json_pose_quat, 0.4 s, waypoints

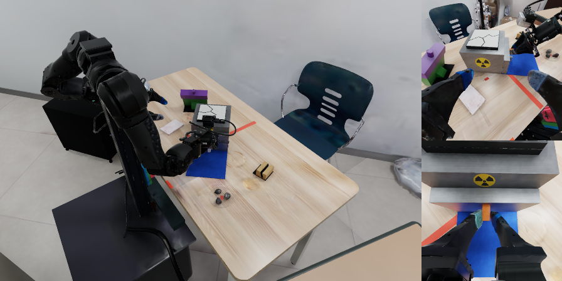R 319 -41 70, 45 55 -70, 77 -64 0, 12. L 204 123 178, 77 -54 -33, -58 -81 -2, 93. Camera -124 -718 825, 41 61 -68, 83 -56 0
{"right": {"position": [0.319, -0.041, 0.070], "rotation": [0.164, -0.836, -0.392, -0.348], "gripper": 0.012}, "left": {"position": [0.204, 0.123, 0.178], "rotation": [0.169, 0.776, -0.254, 0.551], "gripper": 0.093}}

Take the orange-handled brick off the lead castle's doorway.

{"right": {"position": [0.315, -0.045, 0.084], "rotation": [0.162, -0.837, -0.391, -0.347], "gripper": 0.000}, "left": {"position": [0.203, 0.122, 0.176], "rotation": [0.168, 0.776, -0.254, 0.552]}}
